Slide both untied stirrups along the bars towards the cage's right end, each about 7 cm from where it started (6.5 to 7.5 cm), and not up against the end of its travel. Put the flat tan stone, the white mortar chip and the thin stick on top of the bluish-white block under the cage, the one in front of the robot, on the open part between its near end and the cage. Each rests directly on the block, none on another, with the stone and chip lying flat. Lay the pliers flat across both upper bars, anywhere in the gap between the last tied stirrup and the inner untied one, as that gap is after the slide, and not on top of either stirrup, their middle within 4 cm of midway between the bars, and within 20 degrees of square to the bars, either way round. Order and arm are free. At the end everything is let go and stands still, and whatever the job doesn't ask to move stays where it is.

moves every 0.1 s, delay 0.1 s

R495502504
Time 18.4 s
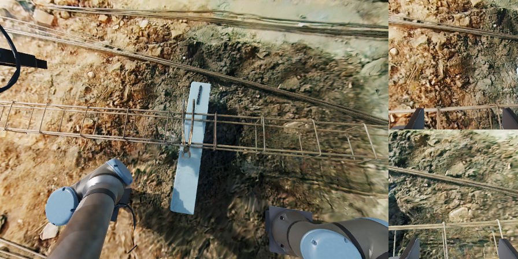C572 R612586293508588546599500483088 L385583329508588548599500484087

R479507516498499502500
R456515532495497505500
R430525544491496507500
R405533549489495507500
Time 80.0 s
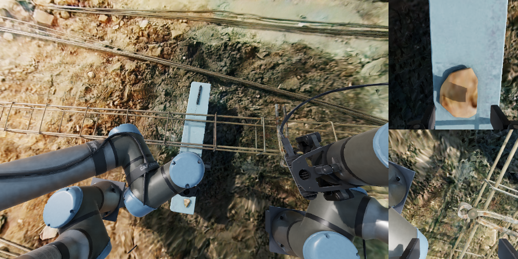C572 R568618259514599503475500597087 L485668269492599513402490515066

hold
hold
L500494500500500500460
L500488500500500500460
L501483500500500500460
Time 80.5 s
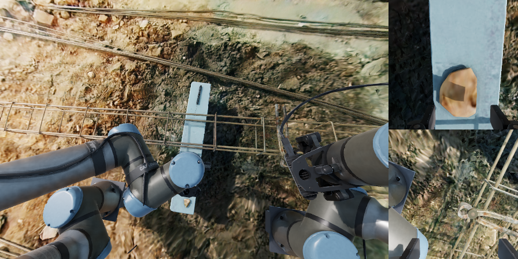C572 R568618259514599503475500597087 L485666269492599513402490515057

L500487500500500500464
L500493500500500500480
L500498500500500500488
hold
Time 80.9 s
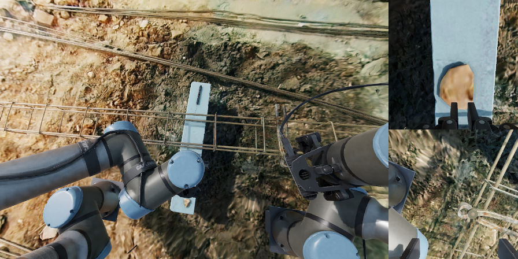C572 R568618259514599503475500597087 L485663269492599513402490515014

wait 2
L498492503500497499500
L491473511499487497500
L480447518499474495500
L469429521498464493500
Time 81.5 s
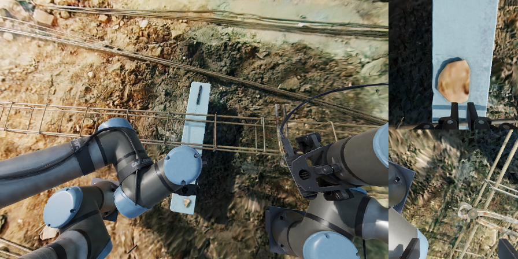C572 R568618259514599503475500597087 L483657271493599512401492506013

L463424516498462493500
L464433509498466494500
L474454503499477496500
L487479500500489498500
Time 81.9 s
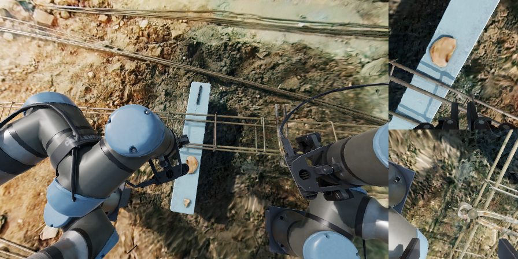C572 R568618259514599503475500597087 L470631277496600507407499463013

L497495500500497499500
hold
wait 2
L500502506500498500500
L499504523500491500500
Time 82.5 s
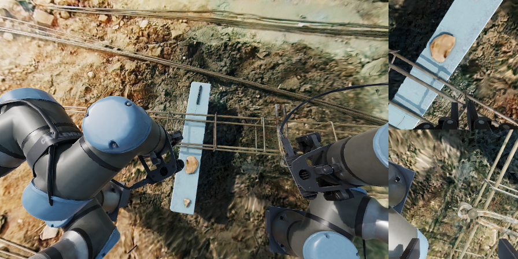C572 R568618259514599503475500597087 L468628277497600506410500457013

L496509548501482501500
L490514574502472501500
L480522596502464501500
L465529614502457501500
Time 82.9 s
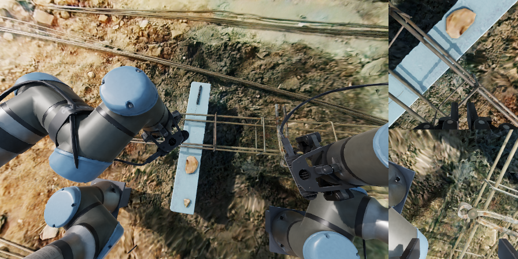C572 R568618259514599503475500597087 L467632296495600507423500436013

L446537625503452502500
L424545630503448503500
L445531582502466502500
L431536579502465502500
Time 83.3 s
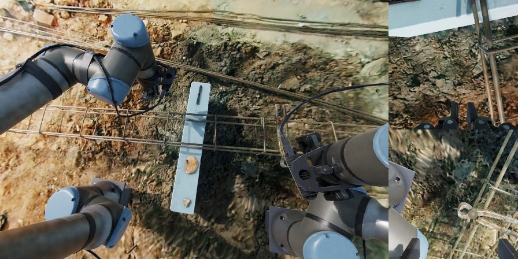C572 R568618259514599503475500597087 L448645340489599505473502404013

L409546583503460502500
L417542572503464502500
L410544559502465502500
L392551554503461503500
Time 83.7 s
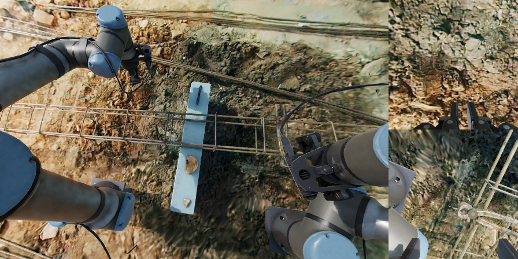C572 R568618259514599503475500597087 L420660367485599502516505401013

L403546547502466503500
L406545531502469503500
L398548524502468503500
L410543519502472502500
